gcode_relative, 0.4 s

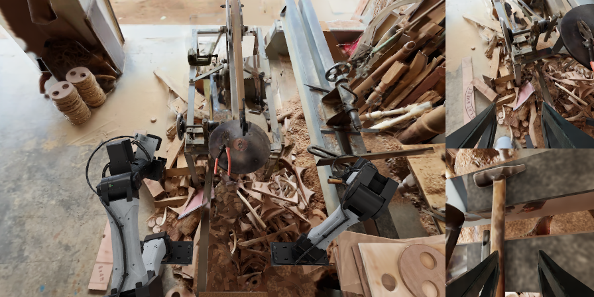R 280 -562 -83, 15 -54 -83, -97 6 -22, 42. L 259 258 228, 67 -19 -72, -26 -97 1, 50. Camera -89 41 923, 49 0 -87, 1 -100 1

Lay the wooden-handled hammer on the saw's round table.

T1 G91 G1 X0.5 Y-0.1 Z0.1 A0.1 B0.1 C-0.1 S41.1
T2 G91 G1 X0.0 Y0.0 Z0.0 A0.0 B0.0 C0.0 S49.9
